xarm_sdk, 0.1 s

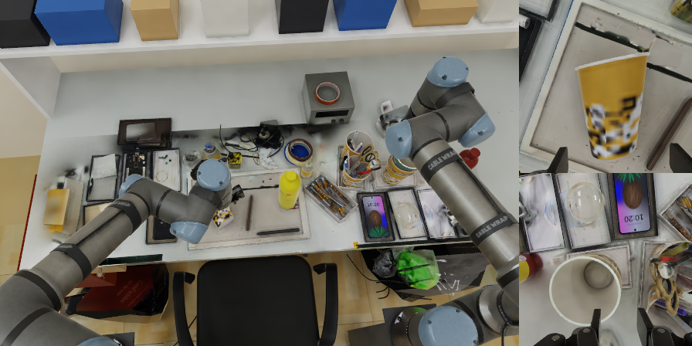R 512 -464 247, 0 -4 -100, 15 99 -4, 36. L 402 91 118, 9 4 -100, 37 -93 0, 88. Camera 5 8 1220, 41 -4 -91, -9 -100 0
right.set_servo_cartesian([511.7, -464.4, 247.4, -177.6, 0.4, 171.5])
right.set_gripper_position(347)
left.set_servo_cartesian([401.9, 90.9, 118.3, -180.0, -5.6, 21.7])
left.set_gripper_position(850)

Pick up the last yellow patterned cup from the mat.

right.set_servo_cartesian([511.7, -464.4, 247.5, -177.6, 0.3, 171.5])
right.set_gripper_position(346)
left.set_servo_cartesian([404.2, 92.5, 93.0, -180.0, -5.2, 21.6])
